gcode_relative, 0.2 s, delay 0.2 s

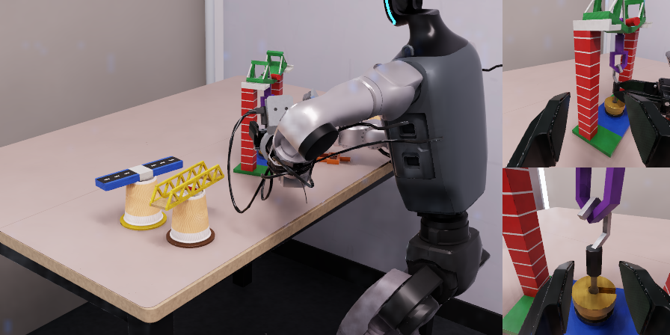R 340 -27 73, 87 49 0, 49 -87 0, 39. L 266 104 135, 78 -62 7, -62 -78 -1, 48. Camera -489 1169 564, 55 -75 -37, -80 -60 1

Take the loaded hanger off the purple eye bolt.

T1 G91 G1 X3.9 Y3.1 Z-0.1 A0.0 B0.0 C0.0 S39.9
T2 G91 G1 X0.0 Y0.0 Z0.0 A0.0 B0.0 C0.0 S48.4
